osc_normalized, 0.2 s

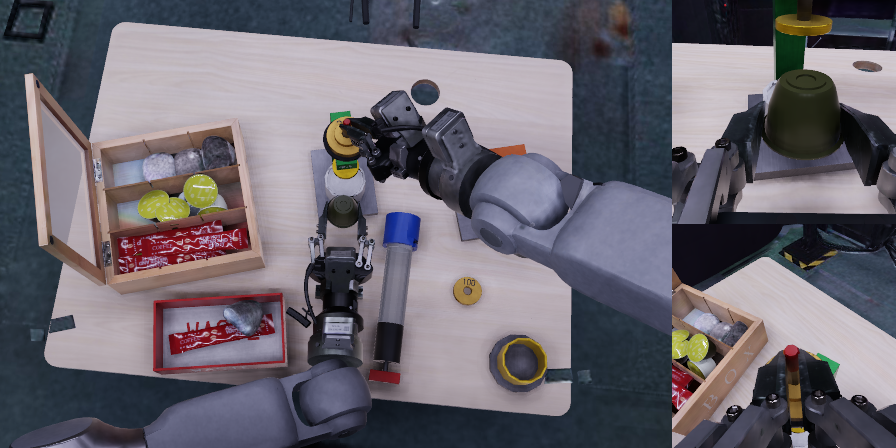R 575 17 258, 50 63 -59, 78 -62 0, 10. L 521 17 69, 98 6 -21, 6 -100 0, 47. Camera 169 -5 1165, 29 3 -96, 9 -100 0

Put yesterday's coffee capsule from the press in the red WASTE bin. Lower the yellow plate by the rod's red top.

[0.003, 0.003, -0.001, 0.000, 0.000, 0.000, 1.00, -0.028, -0.003, 0.005, 0.000, 0.000, 0.000, 0.93]
